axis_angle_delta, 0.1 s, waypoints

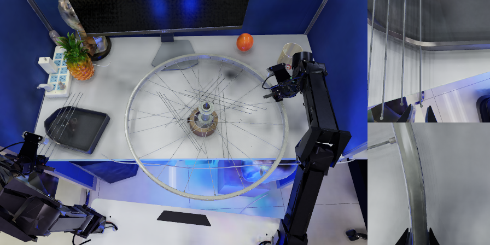R 530 -303 53, 25 13 -96, 45 -89 -1, 13. L 193 523 64, 50 -2 -87, -18 -98 -9, 11. Camera 12 -14 886, 40 7 -91, 11 -99 -2

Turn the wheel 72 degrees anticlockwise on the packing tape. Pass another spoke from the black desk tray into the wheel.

right position: -0.1 0.0 0.0; rotation: 0.52 -0.80 0.29 0.3; gripper: 0.0
left position: 1.0 -0.1 -1.0; rotation: -0.40 0.23 0.89 1.0; gripper: 1.1
